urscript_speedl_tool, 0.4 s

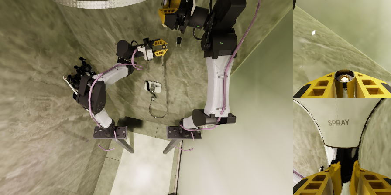R 49 248 447, -94 -9 33, 35 -23 91, 28. L 75 440 491, 96 -27 -8, 17 80 -58, 22. Camera 856, -2 89 46, 100 2 0

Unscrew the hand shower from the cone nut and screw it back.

speedl(in_tool([-0.089, -0.001, -0.005, -0.02, -0.02, -0.01]), a=5) # right
rq_move(255) # right
speedl(in_tool([0.000, 0.000, 0.000, 0.00, 0.00, -0.67]), a=5) # left
rq_move(255) # left
